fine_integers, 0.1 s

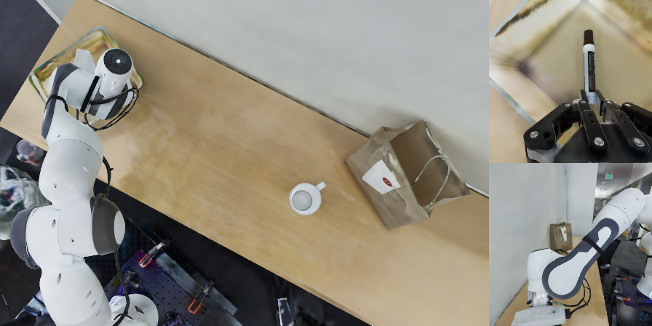R 461 547 49, -22 35 -91, 87 49 -2, 18. Camera 434 -80 1408, 10 10 -99, 65 -76 -1
46133,54745,4867,-13877,-23726,-2811,1809

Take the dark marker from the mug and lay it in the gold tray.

46899,55757,2919,-13659,-23728,-3135,0
